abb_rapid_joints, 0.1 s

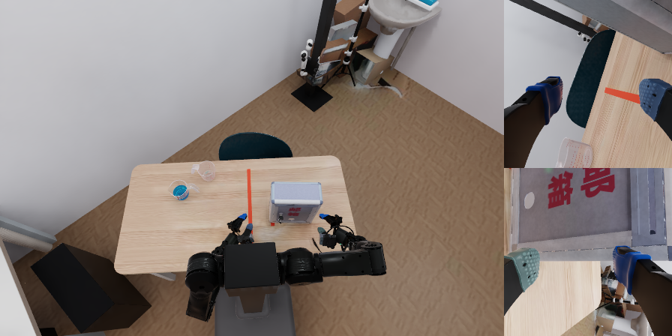R joints 3 100 -66 85 13 -36 55, 203 -298 205, 72 54 -44, 54 -3 84, 65. L joints 21 -11 17 97 65 8 -23, 241 12 170, 81 -58 -10, -31 -28 -91, 68. Camera -115 -17 1320, 47 0 -88, -5 -100 -2
T_ROB_R: MoveAbsJ [2.6,99.7,-66.2,85.1,13.5,-35.8,55.4], vmax, fine, tool0;
T_ROB_R: g_MoveTo 64.6;
T_ROB_L: MoveAbsJ [20.5,-10.7,17.3,96.7,64.9,7.8,-23.2], vmax, fine, tool0;
T_ROB_L: g_MoveTo 68.2;

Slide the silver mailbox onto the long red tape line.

T_ROB_R: MoveAbsJ [4.1,93.9,-65.6,74.8,15.1,-38.9,60.3], vmax, fine, tool0;
T_ROB_R: g_MoveTo 63.4;
T_ROB_L: MoveAbsJ [16.6,-10.2,21.1,99.0,70.3,5.0,-18.3], vmax, fine, tool0;
T_ROB_L: g_MoveTo 64.8;
